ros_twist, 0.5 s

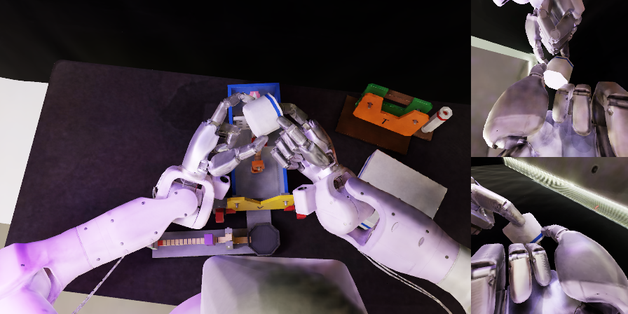R 467 -5 358, 17 76 63, -73 -33 60, 2, tips -50 -90 189, -44 -95 189, -28 -77 100, -9 -79 93, 10 -87 83. L 464 33 323, 34 -92 19, 92 37 12, 61, tips -58 62 199, -58 136 200, -23 75 103, -3 77 97, 16 85 87. Camera 180 48 1045, 29 2 -96, 8 -100 0

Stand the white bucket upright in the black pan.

right_twist: {linear: {x: 0.000, y: 0.000, z: -0.001}, angular: {x: 0.00, y: 0.00, z: 0.00}}
right_gripper: {position: 0.000}
right_thumb: {thumb_x: 0.000, thumb_y: 0.000, thumb_z: 0.000}
right_index: {index_x: 0.000, index_y: 0.000, index_z: 0.000}
right_middle: {middle_x: 0.000, middle_y: 0.000, middle_z: 0.000}
right_ring: {ring_x: 0.000, ring_y: 0.000, ring_z: 0.000}
right_little: {little_x: 0.000, little_y: 0.000, little_z: 0.000}
left_twist: {linear: {x: 0.000, y: 0.002, z: 0.000}, angular: {x: 0.00, y: 0.00, z: 0.00}}
left_gripper: {position: 0.082}
left_thumb: {thumb_x: -0.009, thumb_y: -0.019, thumb_z: -0.001}
left_index: {index_x: -0.007, index_y: 0.014, index_z: -0.001}
left_middle: {middle_x: 0.000, middle_y: 0.000, middle_z: 0.000}
left_ring: {ring_x: 0.000, ring_y: 0.000, ring_z: 0.000}
left_little: {little_x: 0.000, little_y: 0.000, little_z: 0.000}
